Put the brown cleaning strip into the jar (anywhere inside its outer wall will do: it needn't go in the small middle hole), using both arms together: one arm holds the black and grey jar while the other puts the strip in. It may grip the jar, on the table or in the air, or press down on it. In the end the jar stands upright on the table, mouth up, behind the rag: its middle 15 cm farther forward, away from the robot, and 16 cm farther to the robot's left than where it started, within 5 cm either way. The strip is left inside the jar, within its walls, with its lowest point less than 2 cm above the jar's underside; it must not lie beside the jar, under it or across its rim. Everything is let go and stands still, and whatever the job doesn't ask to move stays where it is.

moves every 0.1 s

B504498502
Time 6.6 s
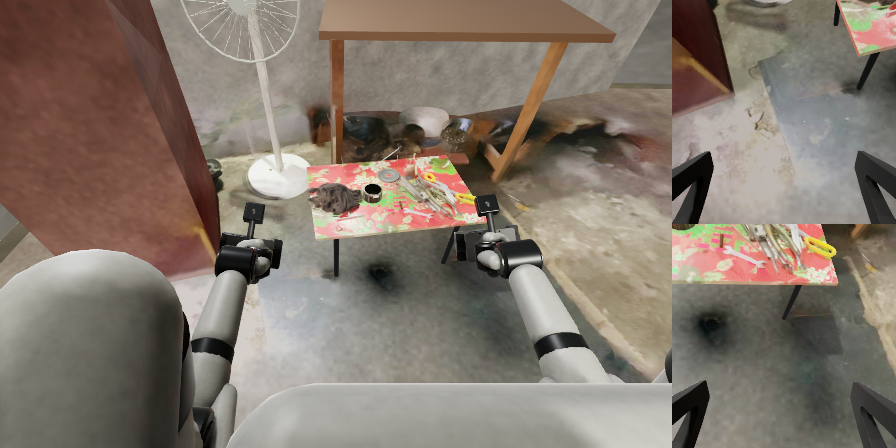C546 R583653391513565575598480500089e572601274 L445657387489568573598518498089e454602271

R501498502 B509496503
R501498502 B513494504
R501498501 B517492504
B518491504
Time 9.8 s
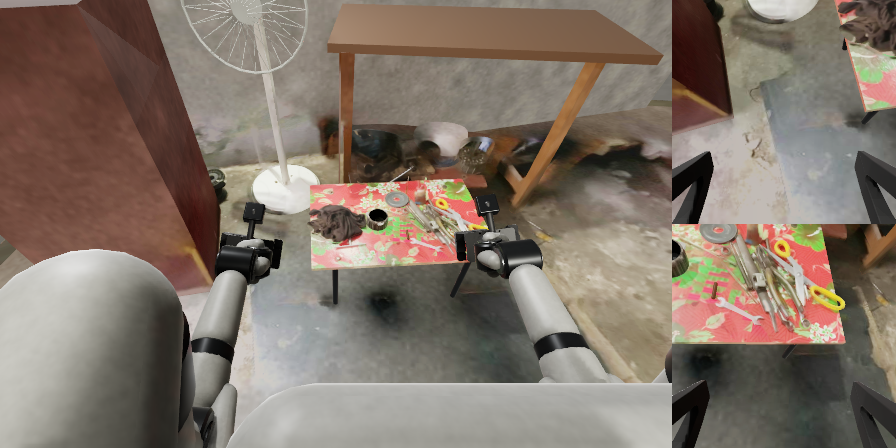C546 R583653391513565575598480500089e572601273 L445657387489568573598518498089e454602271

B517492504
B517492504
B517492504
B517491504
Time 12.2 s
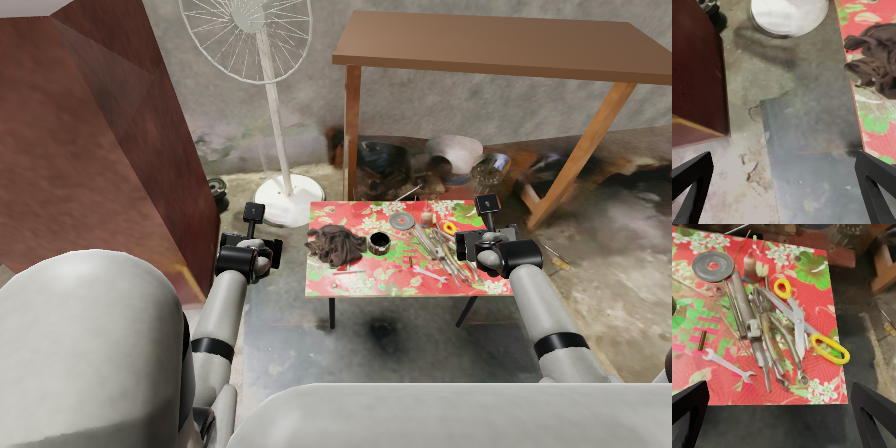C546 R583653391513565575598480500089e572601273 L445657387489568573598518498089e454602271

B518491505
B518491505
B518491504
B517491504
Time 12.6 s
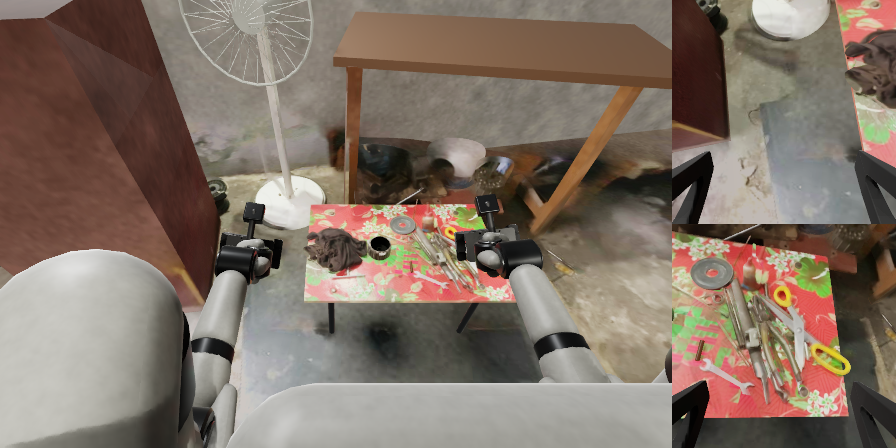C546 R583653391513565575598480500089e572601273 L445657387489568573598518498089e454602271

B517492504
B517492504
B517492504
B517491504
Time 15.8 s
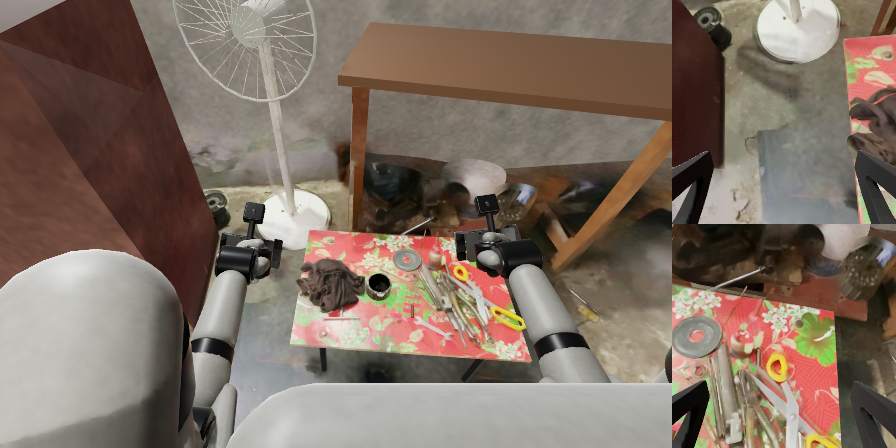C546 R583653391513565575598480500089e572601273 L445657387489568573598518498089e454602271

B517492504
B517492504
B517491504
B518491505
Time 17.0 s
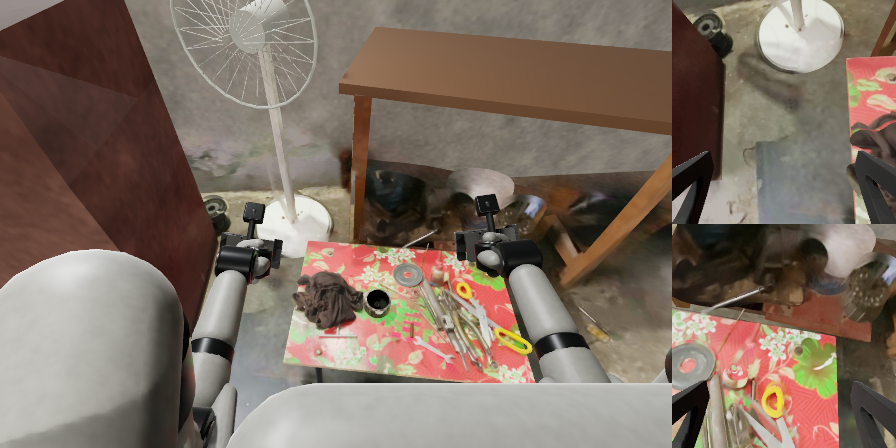C546 R583653391513565575598480500089e572601273 L445657387489568573598518498089e454602271

B517491505
B517491505
B517491504
B517491504
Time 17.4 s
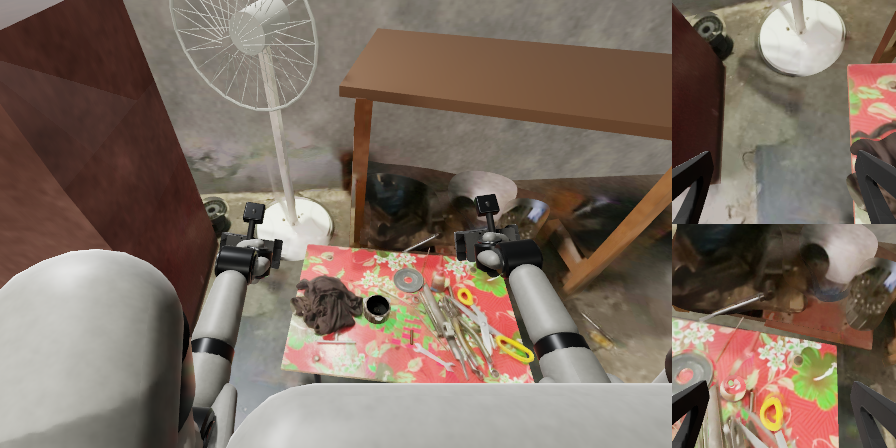C546 R583653391513565575598480500089e572601273 L445657387489568573598518498089e454602271

B517491504
B517491504
B517491504
B517491504
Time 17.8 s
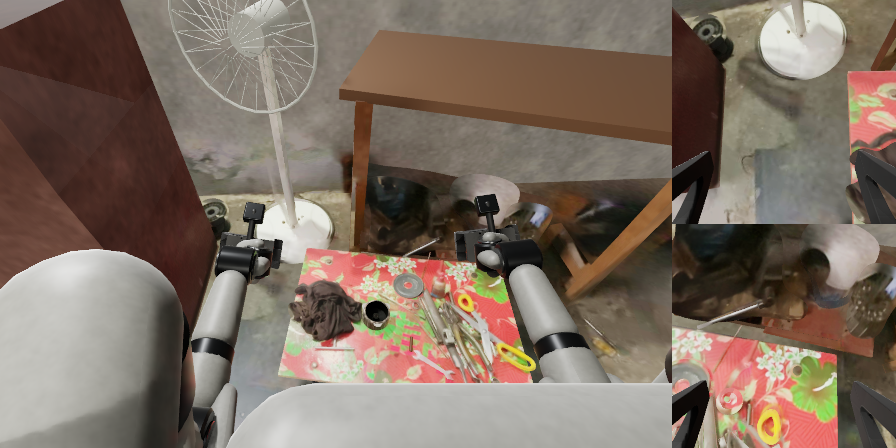C546 R583653391513565575598480500089e572601273 L445657387489568573598518498089e454602271

B517491504
B517492505
B518492505
B517492504
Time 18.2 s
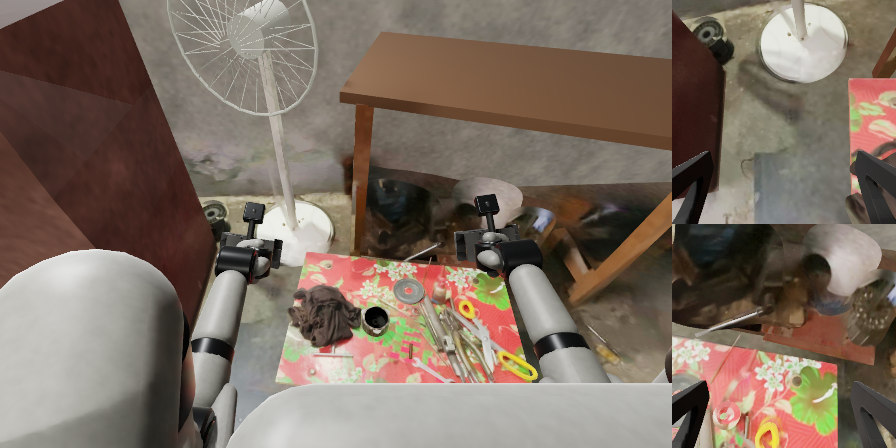C546 R583653391513565575598480500089e572601273 L445657387489568573598518498089e454602271

B517491504
B517491504
B517491504
B517491504
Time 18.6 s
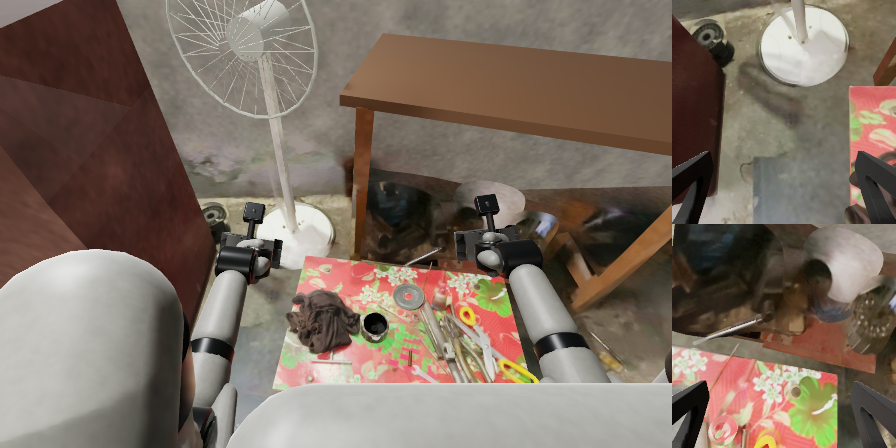C546 R583653391513565575598480500089e572601273 L445657387489568573598518498089e454602271

B517491504
B517491504
B517491504
B517491505
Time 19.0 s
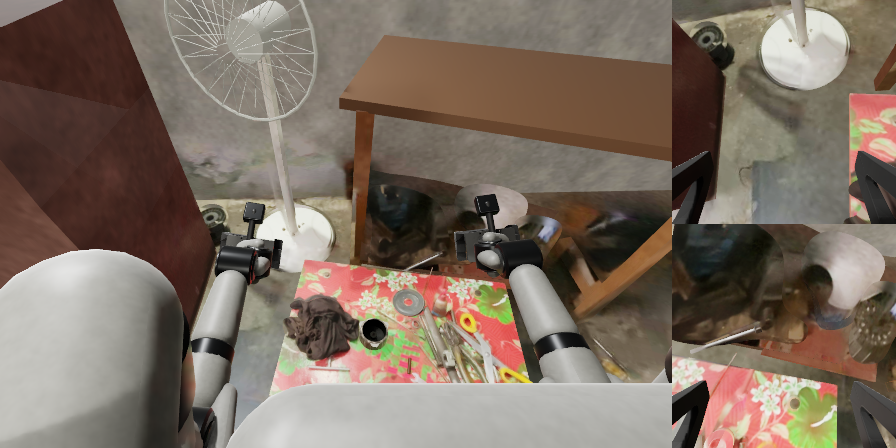C546 R583653391513565575598480500089e572601273 L445657387489568573598518498089e454602271

B518491505
B517492504
B517492504
B517492504
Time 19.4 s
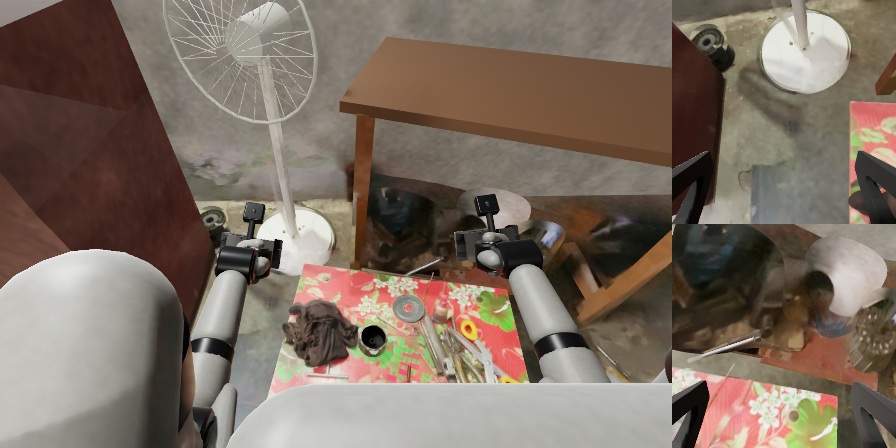C546 R583653391513565575598480500089e572601273 L445657387489568573598518498089e454602271

B517491504
B517491504
B517491504
B517491504
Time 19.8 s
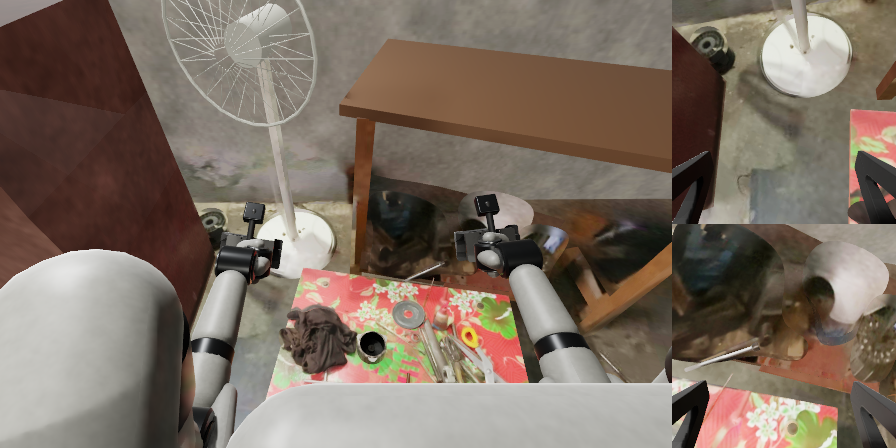C546 R583653391513565575598480500089e572601273 L445657387489568573598518498089e454602271

B517491504
B517491505
B517491505
B517491504
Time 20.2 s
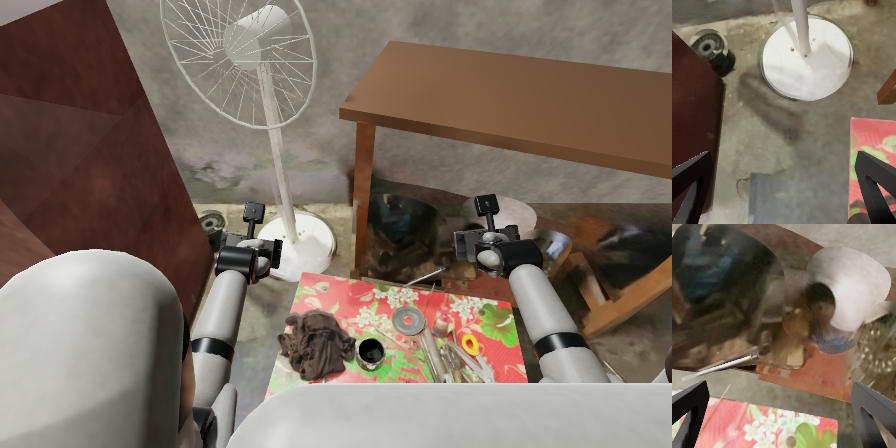C546 R583653391513565575598480500089e572601273 L445657387489568573598518498089e454602271

B513493503
B508495502
hold
hold
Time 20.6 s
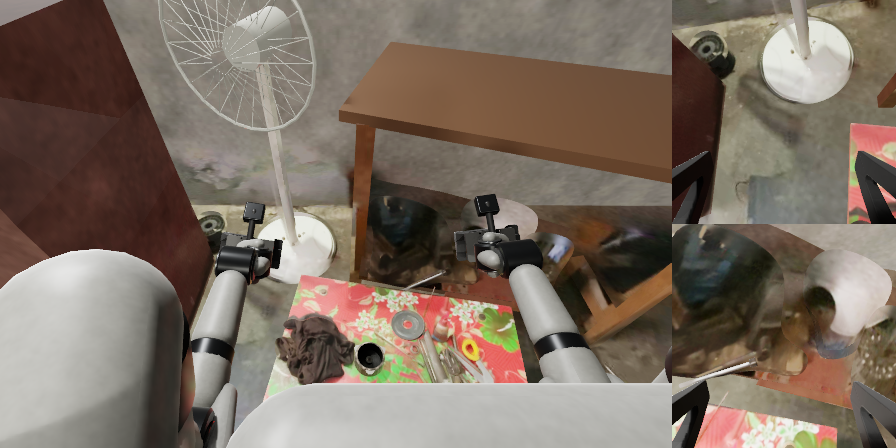C546 R583653391513565575598480500089e572601273 L445657387489568573598518498089e454602271

hold
hold
L508504494498508500460
L516508489496515500460
L518511485495519500462
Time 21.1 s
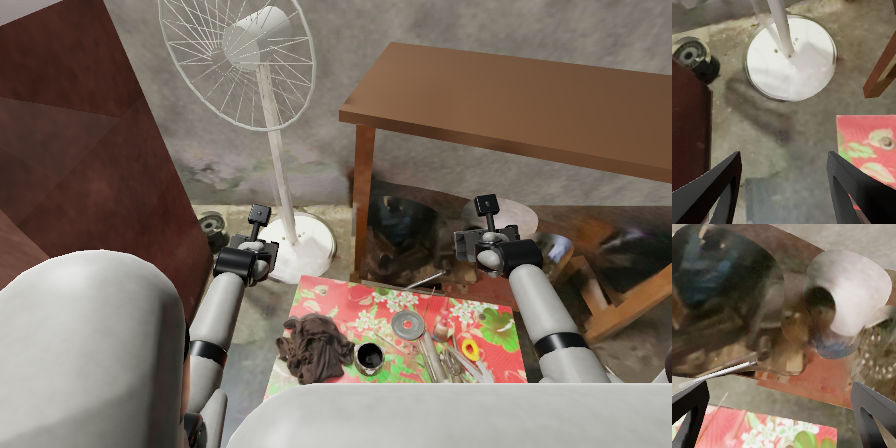C546 R583653391513565575598480500089e572601273 L450659385500570571597517484046e450601269

L517512483495519500482
L517511483495519501500
L519510484496519502500
L519509485496520502500
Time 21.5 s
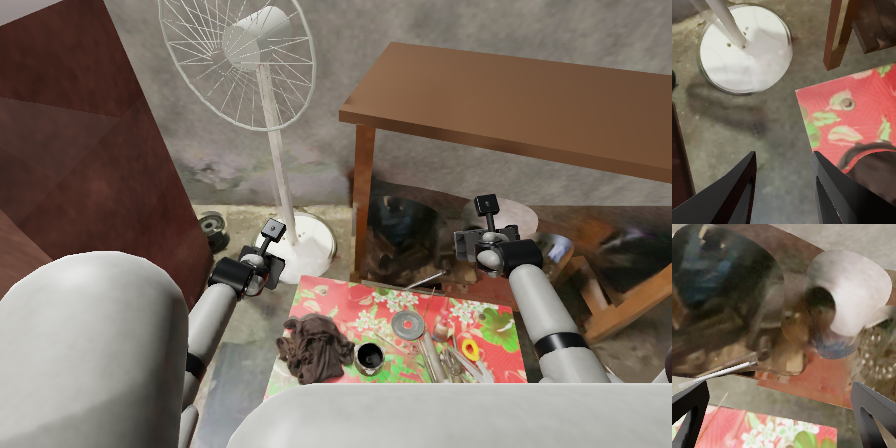C546 R583653391513565575598480500089e572601273 L459665377518575563589514457035e442598266

L518507486496520502500
L516505488497520503500
L516507487497520503500
L516509485496519504500
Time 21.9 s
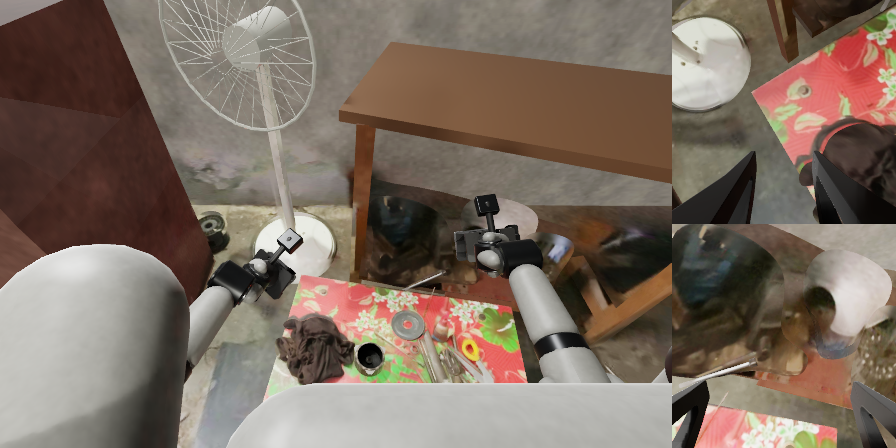C546 R583653391513565575598480500089e572601273 L467667372533579552573513433035e437594267

L515509485496519504500
L517508486496519504500
L515508486497519504500
L516507486497520504500
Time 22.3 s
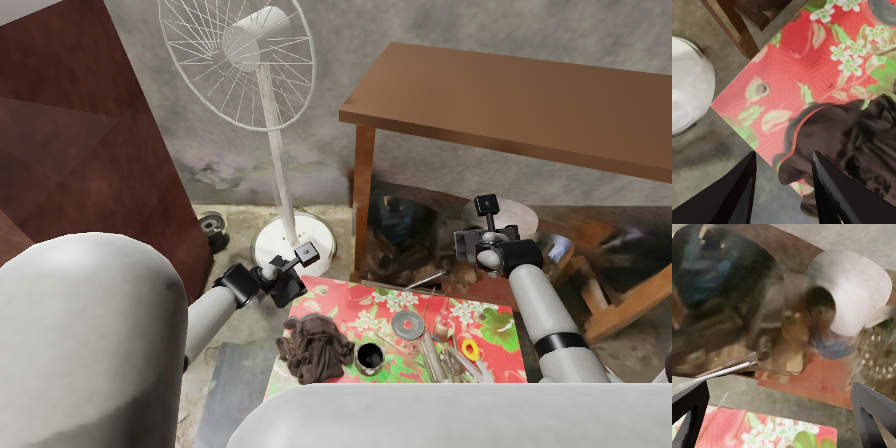C546 R583653391513565575598480500089e572601273 L476671365542583537551512415035e434591271

L516508486497520504500
L516507486498519505500
L517507487498519505500
L519508486498519504500
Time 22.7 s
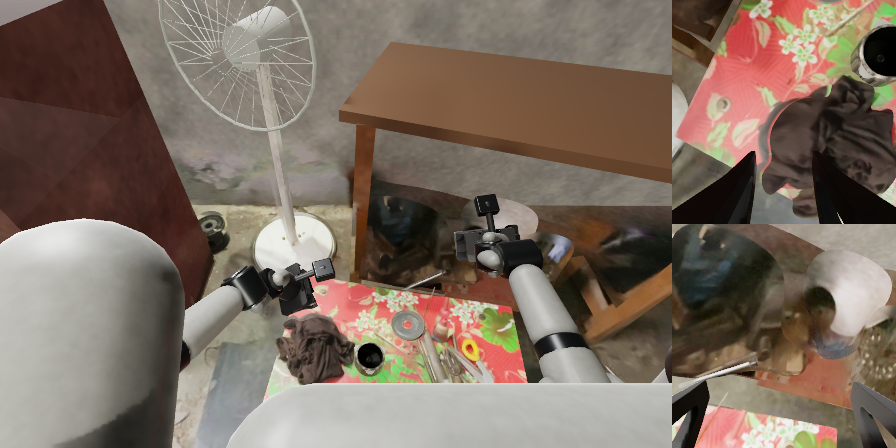C546 R583653391513565575598480500089e572601273 L482675359545587521525511404035e434588274

L518507487498519505500
L523505487499520504500
L523505487499520504500
L520507487499519504500
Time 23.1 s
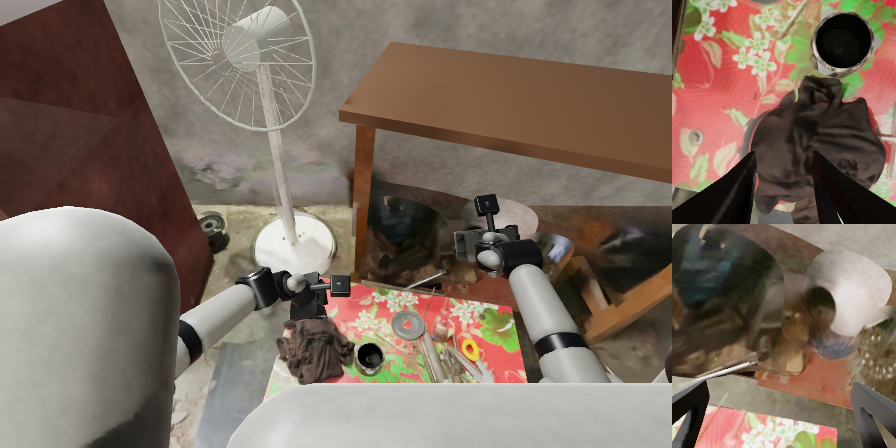C546 R583653391513565575598480500089e572601273 L490678353543590507497509400035e436587279

L521507487500519504500
L522506487500520505500
L523506486500520505500
L523505487501520504500
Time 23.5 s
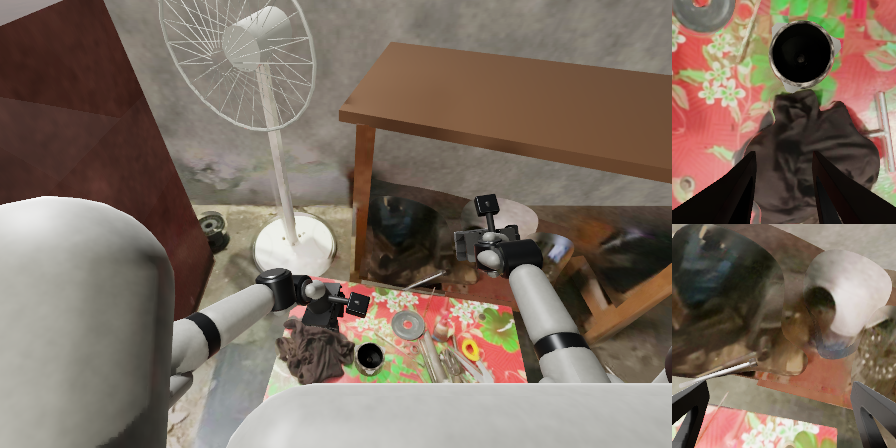C546 R583653391513565575598480500089e572601273 L498681347537593496470508405035e441586283

L522506487501520504500
L521507486501519504500
L522506487501519504500
L522506486502520504500
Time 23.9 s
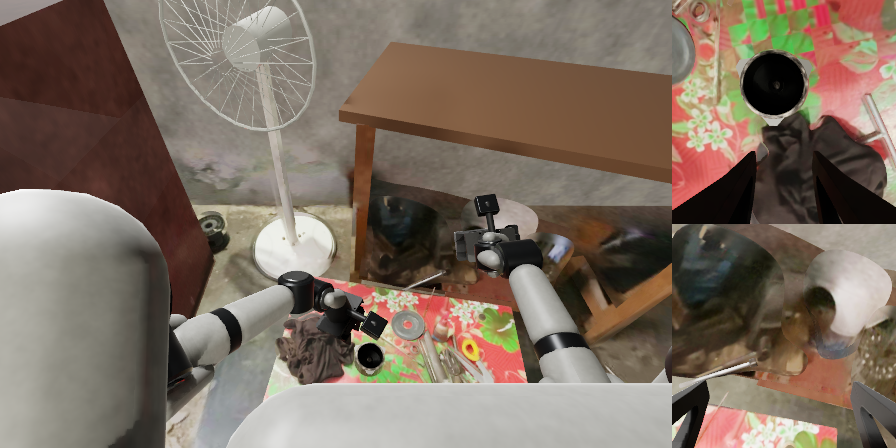C546 R583653391513565575598480500089e572601273 L506685340529595488445506417035e446586286

L522506487502520504500
L522507487502520504500
L522507487503520504500
L523506486503520504500
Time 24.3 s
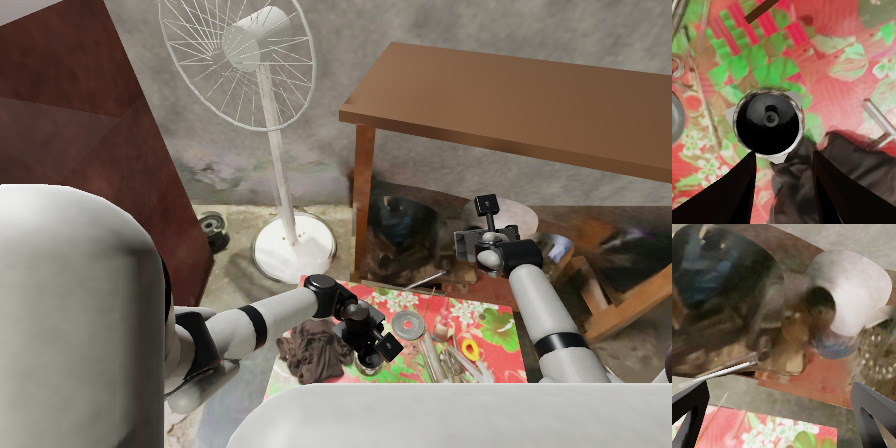C546 R583653391513565575598480500089e572601273 L514688335519597484423505436035e454587290

L523506486503520504500
L522507487504520503500
L522507488504519503500
L522508487504519502500
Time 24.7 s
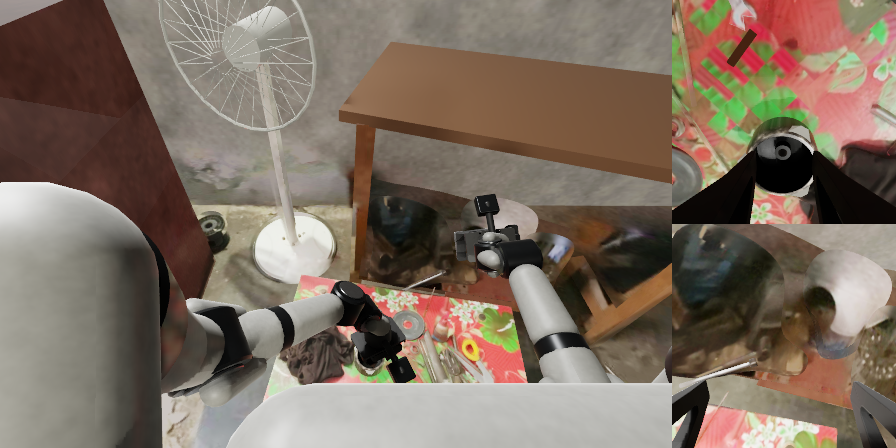C546 R583653391513565575598480500089e572601273 L521692329509598485409502460035e462587292

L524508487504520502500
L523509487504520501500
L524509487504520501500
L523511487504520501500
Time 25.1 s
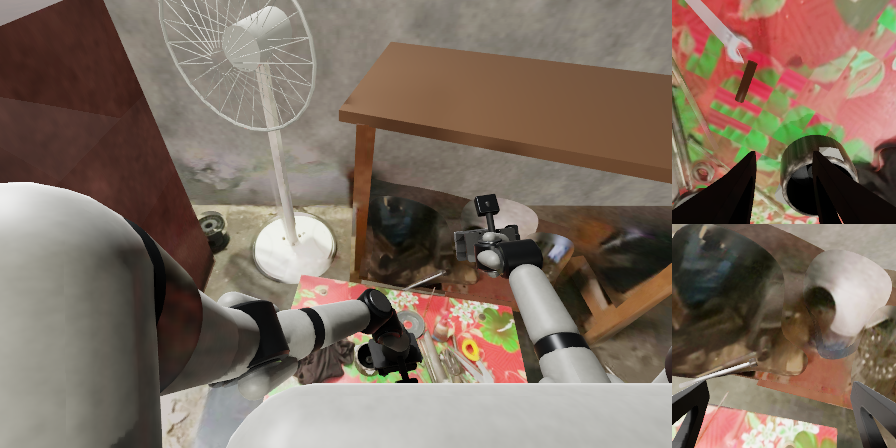C546 R583653391513565575598480500089e572601273 L528696325502599490401500487035e473587294

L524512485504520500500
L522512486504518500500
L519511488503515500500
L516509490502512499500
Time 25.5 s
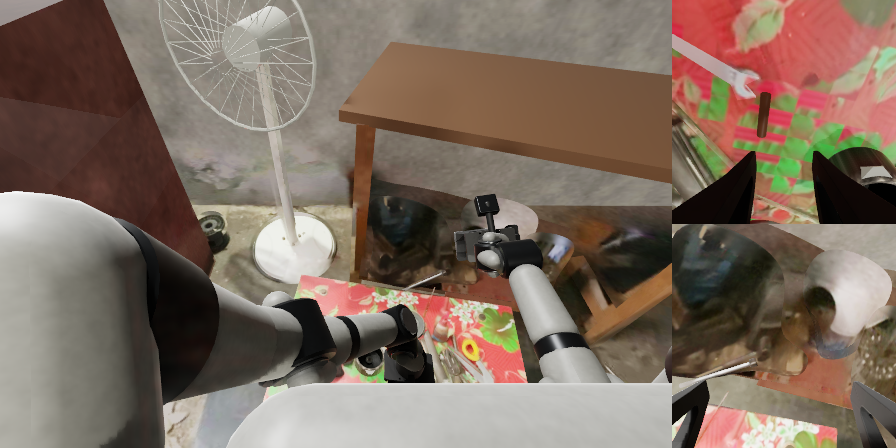C546 R583653391513565575598480500089e572601273 L534702320498600495401499511035e485586294

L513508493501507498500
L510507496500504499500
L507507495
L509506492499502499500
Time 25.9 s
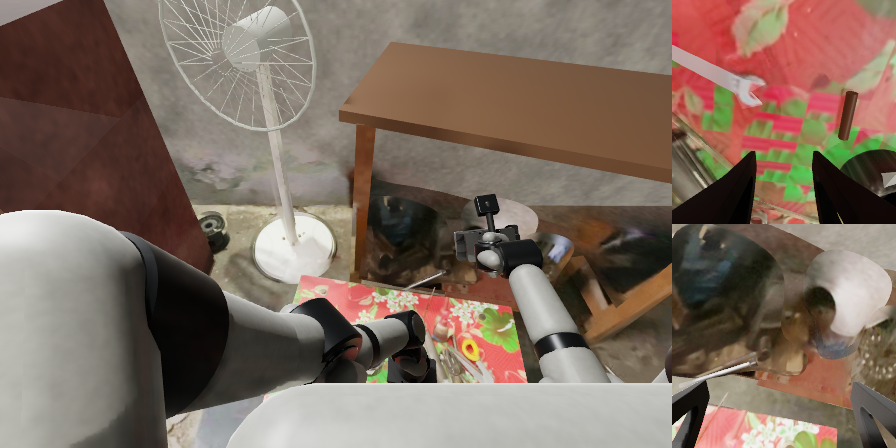C546 R583653391513565575598480500089e572601273 L536705320498600497401498517035e491587293

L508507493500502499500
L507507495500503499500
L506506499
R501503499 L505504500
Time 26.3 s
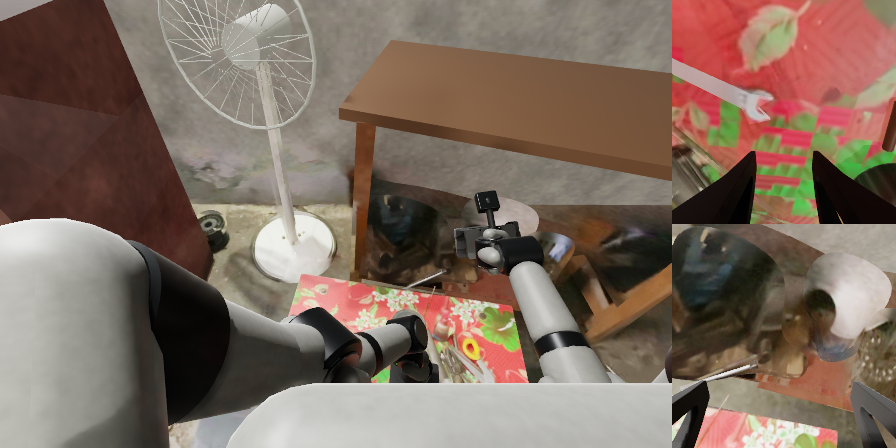C546 R583651391513564575598480500089e572601273 L537706318498600496402499518035e491589291

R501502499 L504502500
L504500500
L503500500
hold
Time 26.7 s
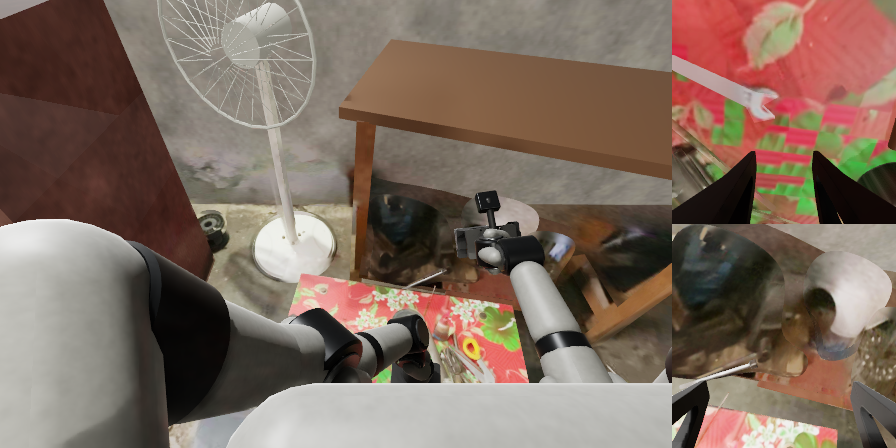C546 R583651391513565575598480500089e572601273 L538705318499600497402500518035e491589291

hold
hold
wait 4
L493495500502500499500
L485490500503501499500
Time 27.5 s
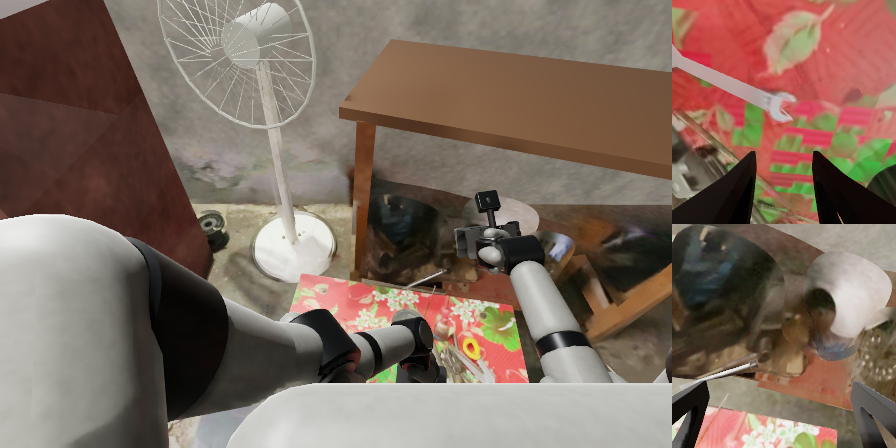C546 R583651391513565575598480500089e572601273 L542703316502600497402503522035e488589291

L463493505505499501500e443504500
L445503507506498503500
L454508503504498503500
L468507501503498501500
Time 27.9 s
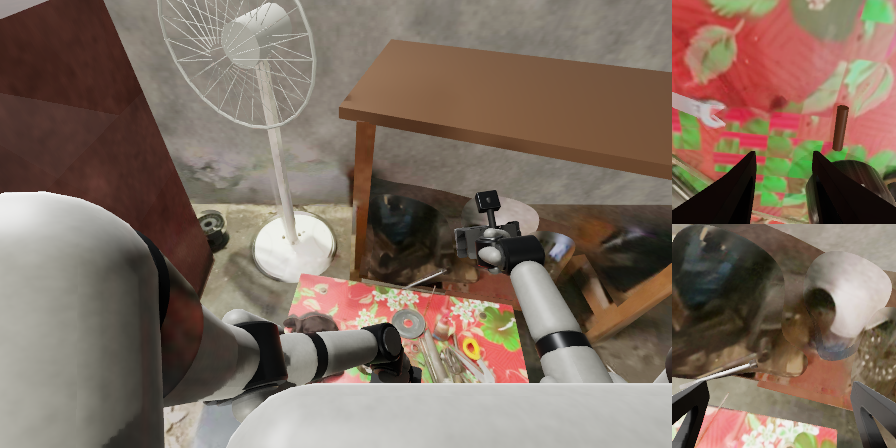C546 R583651391513565575598480500089e572601273 L526703317500600504402500522035e470590290

L480504503504499499500
L480504504504499499500
L478506503503499500500
L484504502
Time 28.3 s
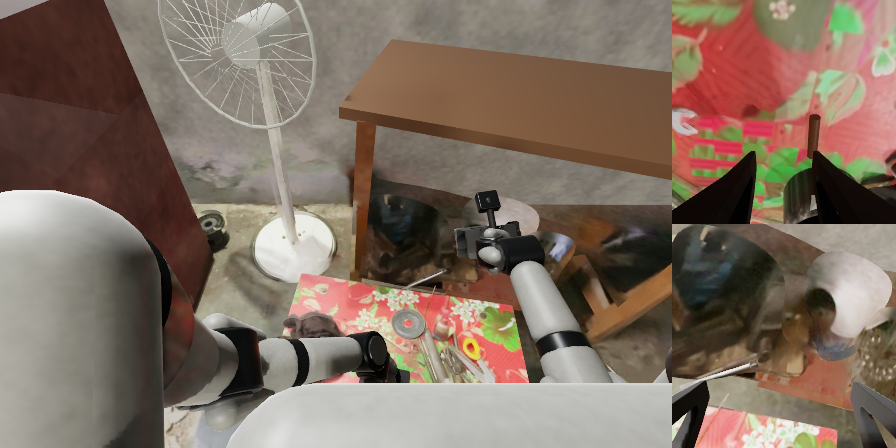C546 R583651391513565575598480500089e572601273 L521704316502600507402500521035e465590288

L490504504
L494505505502499499500
L492506505503499500500
L491507504
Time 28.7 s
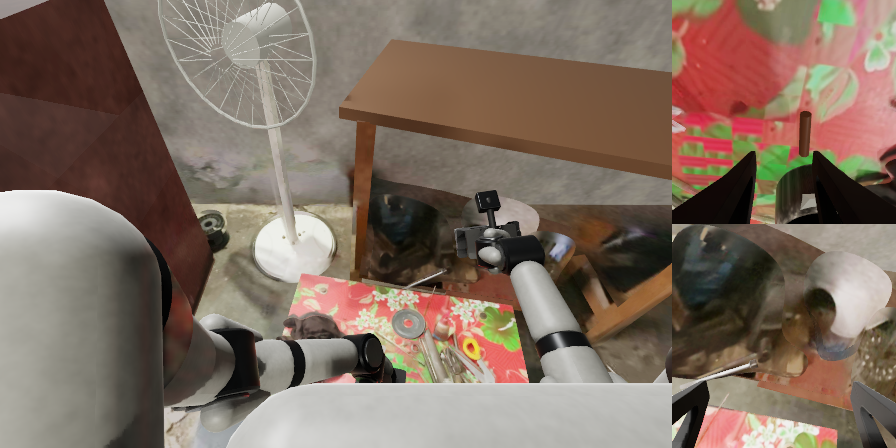C546 R583651391513565575598480500089e572601273 L519705318503599510402501522035e464590288

L490508501502499500500
L490508500
L492506500
L494504501
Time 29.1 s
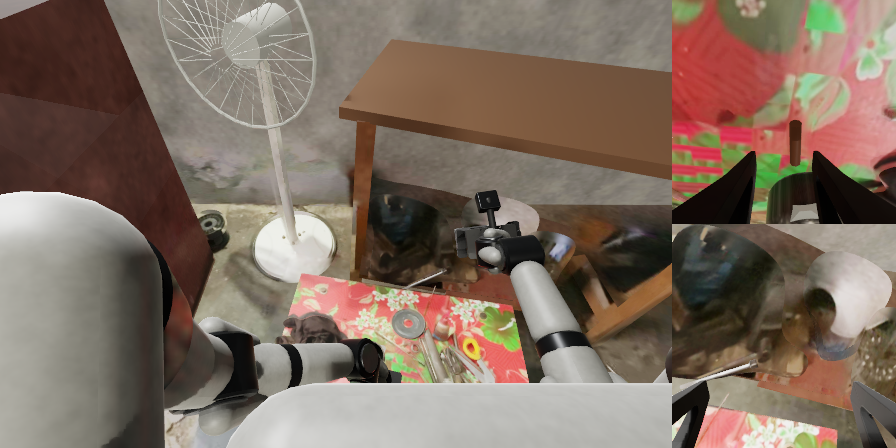C546 R583651391513565575598480500089e572601273 L518707317503599512402501521035e464591287

L495503501
L496502502
L496502502
L496503502
L496502501
L498501501
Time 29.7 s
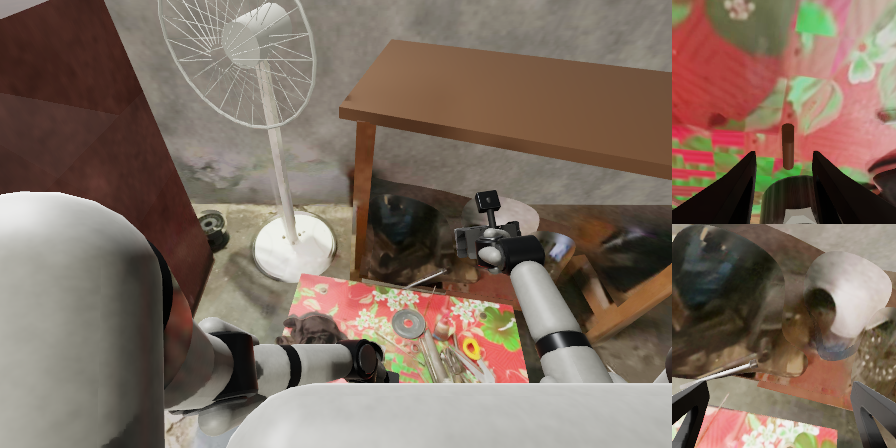C546 R583651391513565575598480500089e572601273 L516707317503599512402500521035e464591287

hold
hold
hold
L500506501
L499511502
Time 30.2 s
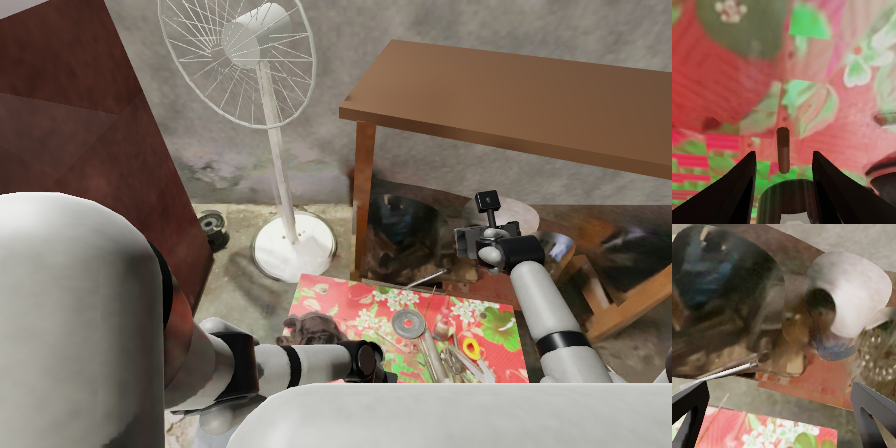C546 R583651391513565575598480500089e572601273 L515709317502599512402499521035e464591287

L500513501
L507508501
L508505501
L506504501
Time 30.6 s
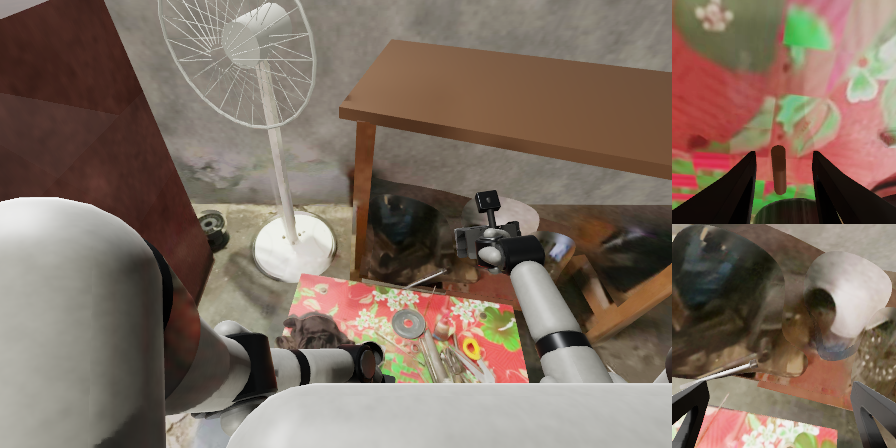C546 R583651391513565575598480500089e572601273 L515712317502599512402499521035e469592287

Re494503499 L503502502500500499465
Re494503499 L504500501500500499465
L504500501501500500480
R499502500 L503500501
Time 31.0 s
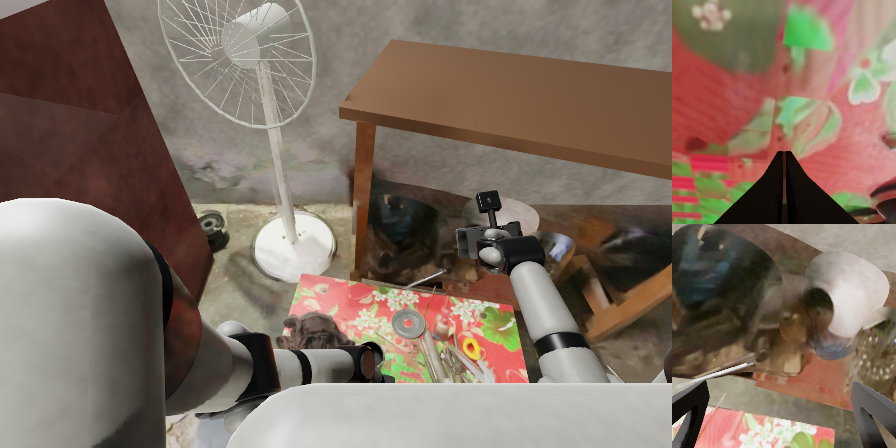C546 R583651391514565575598479500089e572602273 L515713318502599512402500521003e469592287

L503500501
L503500501
L502500501
hold
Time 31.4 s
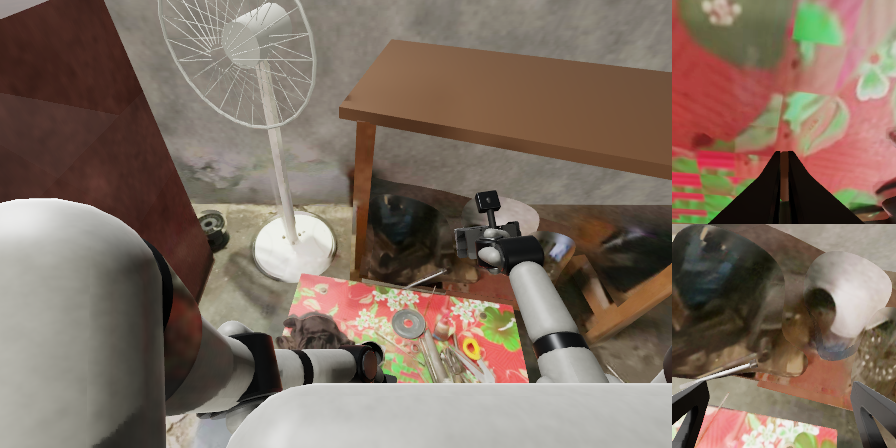C546 R583651391513565575598480500089e571602273 L516713318503599512402500521005e469592287

L498494500498496500496
L498487499496492501496
L496486500493487501496
L491489501491484502496
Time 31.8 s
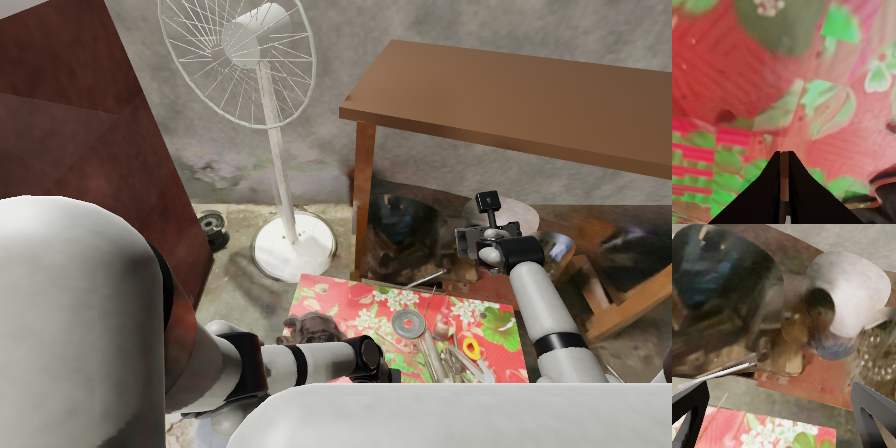C546 R583651391513565575598479500089e571602273 L517708317501600506400501507005e465591287

L491490501491482501496
L494488501491482500496
L493489501491481499496
L492490502491481499496
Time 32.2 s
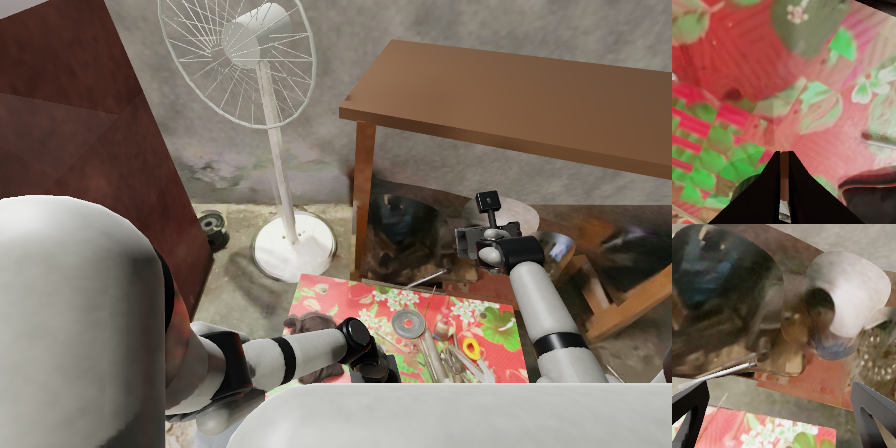C546 R583651391513565575598479500089e571602273 L516702318502600493402501481005e461591287

L491491501491481498496
L493491501492482498496
R493501495499499500460e495505494 L493491500492482497496
R486501490499497501460e494507489 L493491499491481497496
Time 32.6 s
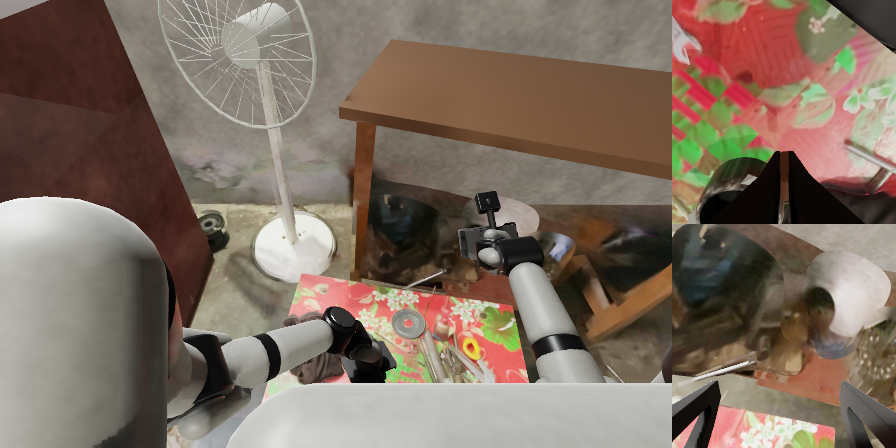C546 R582651390513565575598479501065e571603271 L515698319509598483410501457005e455591285

R477502484499496502468 L491491500492481496496
R474503479498495501488 L491491500492481496496
R469504477497494501500 L491493500492482496496
R471505476497494501500 L491494500493484496496
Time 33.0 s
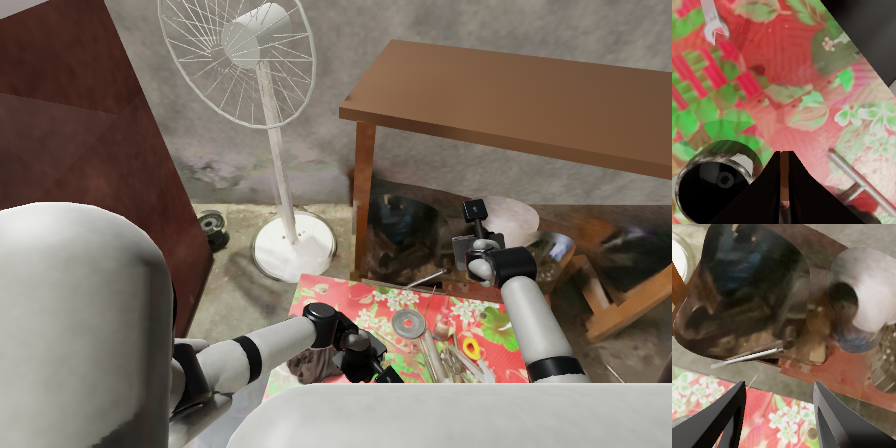C546 R571651382506567574598482508042e569605264 L513693320521595476424501435005e450591282

R480504482498496501500 L493496499496489497496
R478506481498496501500 L493495499496488496496
R474505479498495501500 L494493501495485495496
R476505482498495501500 L493496502496488496496
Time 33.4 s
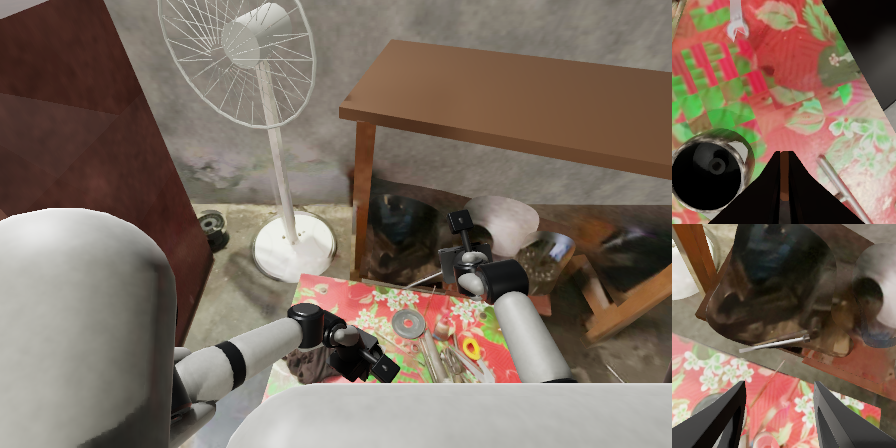C546 R561652375499569573598485515042e569607258 L511691320530592475436500423005e445591279

R479507481498496500500 L493496501496488496496
R476507479498495500500 L495494501496485494496
R477507482498495501500 L494495503497488495496
R480510481498495501500 L491497502497488496496
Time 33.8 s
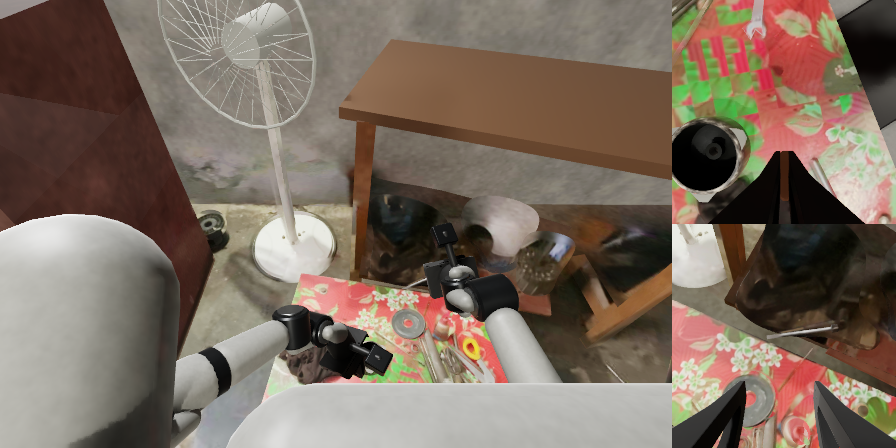C546 R552655368493570571597487522042e569608253 L510688321541588476450500414005e442591276

R477509480498495500500 L494494503497485494496
R477508482498495500500 L494495502497488495496
R478511482498496501500 L492497501497488495496
R479512481498495500500 L493495503498485494496
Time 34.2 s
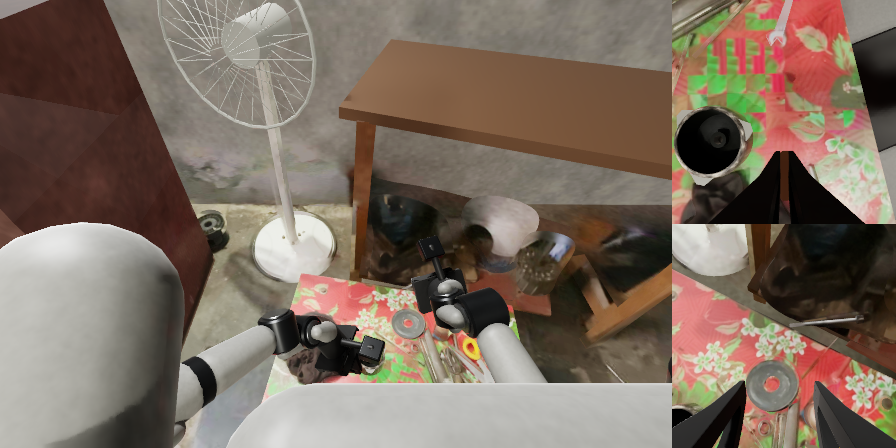C546 R544659360488573568595489528042e569608249 L508685322552584482466500406005e438592272

R480511483499495500500 L493496503498488495496
R479513484499495501500e496502490 L492497502498488495496
R480517484499495501500e495502491 L494494505499485493496
R480516485498496502500 L494496503499488495496
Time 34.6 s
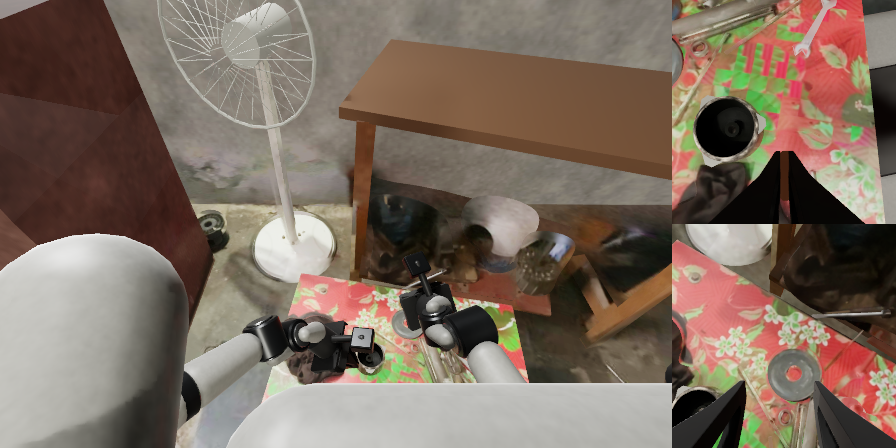C546 R537664354483574566594491534042e568608245 L507683324561579490483501401005e435592267

R478521484498495502500 L492498502498488495496
R480524486498495501500 L493495505499485493496
R482522486498495501500 L492496505500488495496
R484524487498495501500 L493497502499488495496
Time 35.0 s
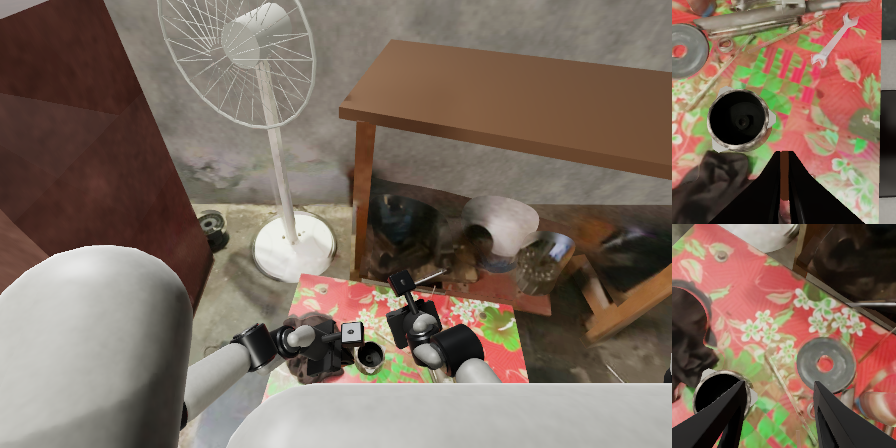C546 R530672349478575563591493540042e567608244 L505681326568573500500500400005e433592263

R485528489498495502500 L494495505500485493496
R487526490498495501500 L493497505500488495496
R489525494499495501500 L493499504500488495496
R489526498499495502500 L496496507501486493496
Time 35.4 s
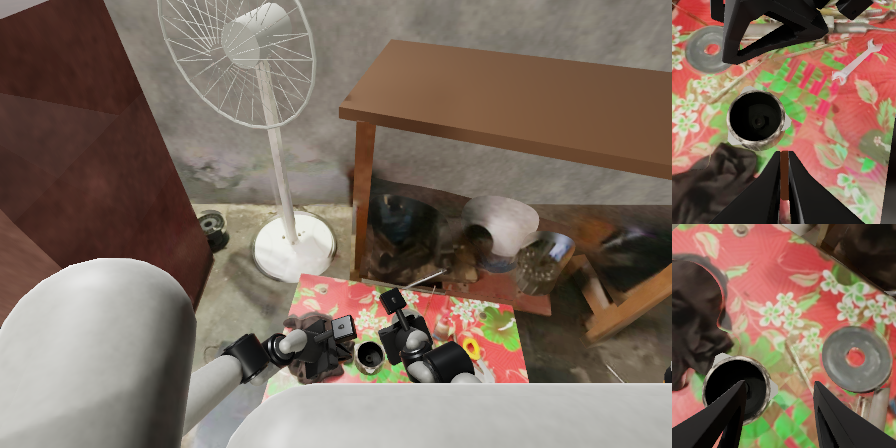C546 R526684344473576559589496546042e566608245 L503679328573567514519500402005e432593258

R492523498498496501500 L496497506501488495496
R494518500499496501500 L498499504501489495496
R495515503500496501500 L499498507502489495496
R497515501500497501500 L500499507502490495496
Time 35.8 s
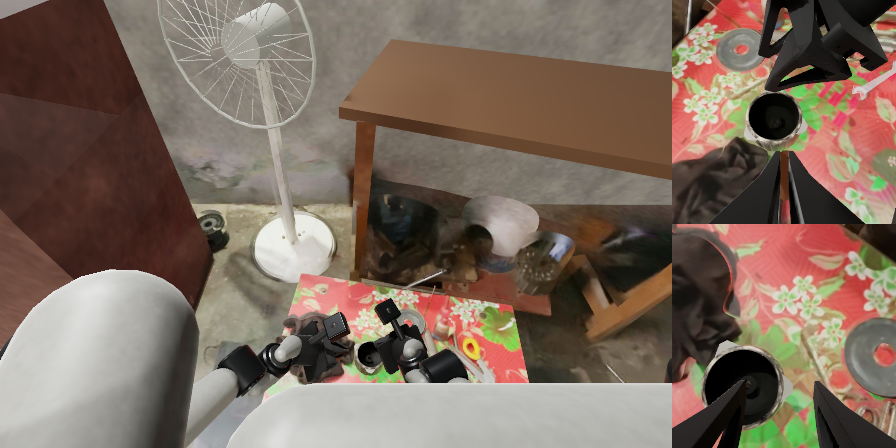C546 R524692343469577555586499551042e565608248 L502679330573563526533500406005e433594254

R497512502 L503498506501492495496
R498509502500498501500 L505498506501492495496
R500507504 L504499506502492496496
R502506505 L504500505502493496496
